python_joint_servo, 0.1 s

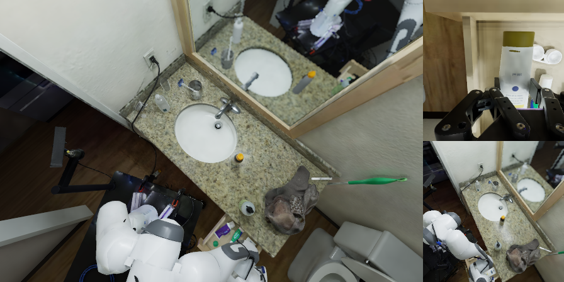R joints -62 35 -28 -118 27 145 -87, 583 -9 -52, 0 0 -100, -93 38 0, 47. Camera 293 329 1001, -8 22 -97, 94 34 0
arm.servo_j([-1.084, 0.603, -0.486, -2.058, 0.473, 2.536, -1.522])
arm.gripper.move(0.047)

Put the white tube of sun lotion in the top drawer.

arm.servo_j([-1.103, 0.635, -0.464, -2.042, 0.497, 2.554, -1.538])
arm.gripper.move(0.007)
